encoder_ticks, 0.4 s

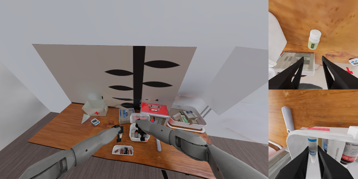R joints -47 -13 88 53 51 33 76, 550 -59 77, -5 -36 -93, 7 93 -36, 25. L joints 31 41 -67 -78 -82 -20 42, 577 225 95, 41 2 -91, -17 98 -6, 54. Torso joints -150. Base. Camera 151 59 975, 81 0 -58, 1 -100 0
1508,1902,3047,2652,2630,2419,2912,25,2397,2514,1280,1156,1112,1818,2531,54,-150,0,0,2048

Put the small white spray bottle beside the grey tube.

1488,1825,3012,2814,2577,2404,2980,0,2295,2523,1354,1088,1254,1972,2642,44,-150,0,0,2048
